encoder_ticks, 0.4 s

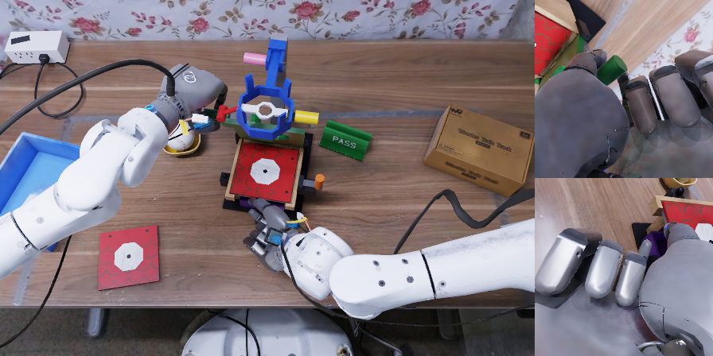R joints 15 -42 -115 -128 153 49 -43, 483 20 87, 74 65 -18, 28 -5 96, 22, tips -45 -145 233, -44 -177 234, -19 -143 134, -1 -140 129, 18 -149 122. L joints 6 54 68 -112 35 25 -21, 640 82 192, 24 -6 -97, 97 -9 25, 10, tips -54 155 222, -53 173 223, -29 149 127, -8 150 123, 8 157 114. Camera 149 -4 863, 46 -1 -89, -4 -100 -1
2223,1567,742,589,3794,2611,1563,22,-45,-145,233,-44,-177,234,-19,-143,134,-1,-140,129,18,-149,122,2114,2660,2817,777,2445,2334,1806,10,-54,155,222,-53,173,223,-29,149,127,-8,150,123,8,157,114

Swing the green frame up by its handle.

2225,1566,740,589,3795,2612,1564,22,-45,-145,233,-44,-177,234,-19,-143,134,-1,-140,129,18,-149,122,1994,2529,2829,1010,2384,2221,1700,10,-54,155,222,-53,173,223,-29,149,127,-8,150,123,8,157,114
